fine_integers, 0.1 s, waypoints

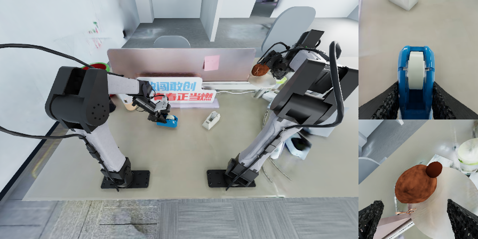R 512 -497 235, 82 -15 -55, -44 -78 -44, 92. L 292 68 58, -12 -65 -75, -99 16 2, 42. Camera -77 -4 558, 59 0 -81, -1 -100 0
51175,-49683,23542,-24387,9480,-13898,9215,29168,6814,5797,16352,-19075,6036,4235

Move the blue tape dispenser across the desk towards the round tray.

51857,-50120,23164,-24125,10944,-13854,9306,29323,6813,4477,16385,-19187,6104,0
